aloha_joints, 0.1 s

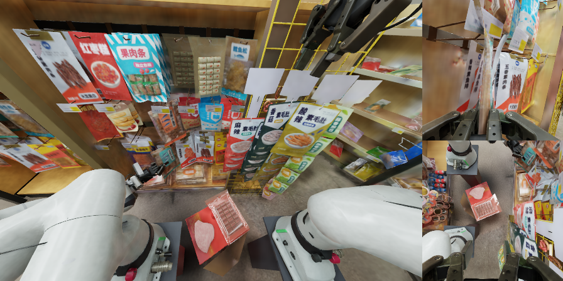R joints 2 -46 9 -110 17 67 -76, 213 -151 1162, -1 17 -99, 100 4 0, 49. L joints -74 -88 139 -129 -32 137 151, 435 333 532, 64 -77 7, -77 -62 18, 12. Camera -61 72 1217, 72 -6 -70, -5 -100 3
[-1.286, -1.534, 2.425, -2.254, -0.551, 2.386, 2.635, 0.13, 0.037, -0.801, 0.164, -1.928, 0.301, 1.168, -1.334, 0.56]

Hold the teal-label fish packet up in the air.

[-1.268, -1.527, 2.424, -2.271, -0.548, 2.388, 2.647, 0.00, 0.037, -0.801, 0.164, -1.928, 0.301, 1.168, -1.334, 0.57]
